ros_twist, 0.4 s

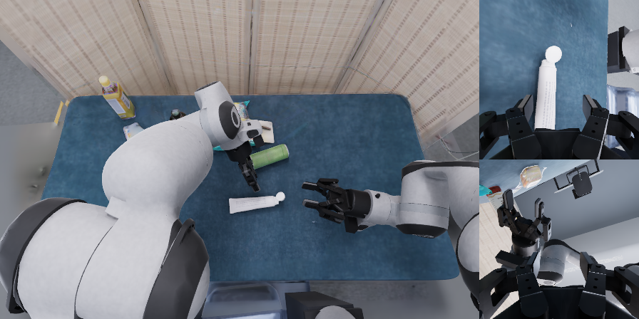R 368 -177 204, 22 97 7, -91 18 38, 50. L 441 -38 115, -55 -37 -75, -79 -5 61, 60. Camera 195 17 894, 38 -1 -92, -5 -100 0

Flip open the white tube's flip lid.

right_twist: {linear: {x: 0.000, y: 0.000, z: 0.000}, angular: {x: 0.00, y: 0.00, z: 0.00}}
right_gripper: {position: 0.050}
left_twist: {linear: {x: 0.000, y: 0.001, z: 0.000}, angular: {x: 0.00, y: 0.00, z: 0.00}}
left_gripper: {position: 0.060}
